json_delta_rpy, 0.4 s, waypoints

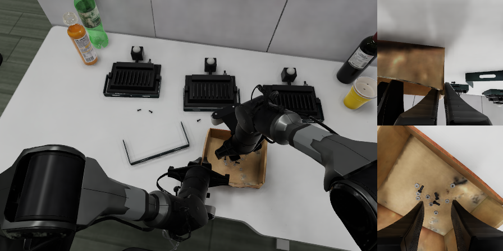R 288 -109 48, 1 0 -100, 58 -81 1, 35. L 240 -20 50, 73 -4 -68, -2 100 -8, 6. Camera 13 -28 705, 45 9 -89, 19 -98 0

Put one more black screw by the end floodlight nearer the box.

{"right": {"position": {"x": 0.2, "y": 1.7, "z": -7.6}, "rotation": {"roll": 0.0, "pitch": 0.0, "yaw": 0.3}, "grip": 0.31}, "left": {"position": {"x": -0.1, "y": 0.1, "z": 0.2}, "grip": 0.03}}
